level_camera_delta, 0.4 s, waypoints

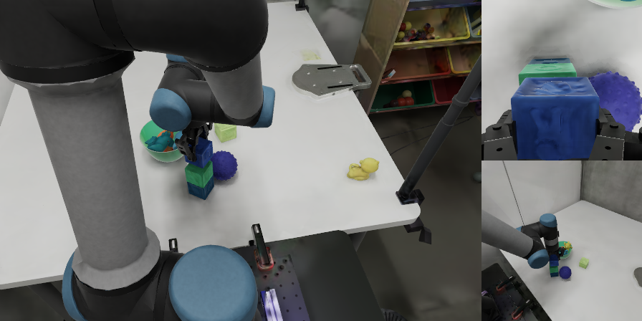R -105 703 634, 0 100 0, 46 0 89, 45. Camera 864, 0 76 65, 100 0 0

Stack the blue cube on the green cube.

R497516489500499500460
